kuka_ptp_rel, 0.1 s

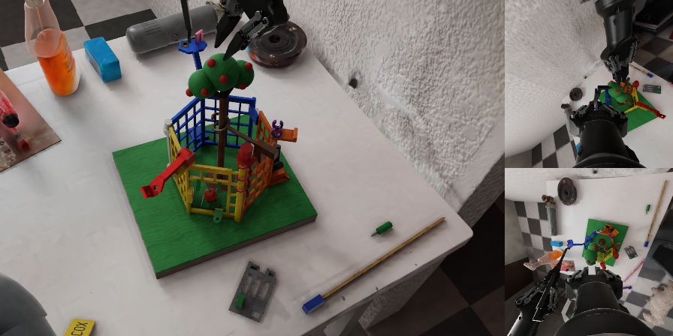R joints 68 72 -106 86 -112 16 48, 561 -20 367, 22 31 -92, -93 -21 -29, 19. L joints 133 73 -79 -47 -67 -17 67, 663 1 388, 8 -61 -79, -83 39 -39, 9. Camera 66 184 845, 51 -28 -81, -38 -92 8

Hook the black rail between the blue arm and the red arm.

R: PTP_REL {A1 -0.50, A2 0.17, A3 0.65, A4 -0.72, A5 -0.48, A6 0.33, A7 0.53}
R: GRIP(20.0)
L: PTP_REL {A1 0.23, A2 0.09, A3 0.03, A4 0.56, A5 0.06, A6 -0.22, A7 0.15}
L: GRIP(0.0)
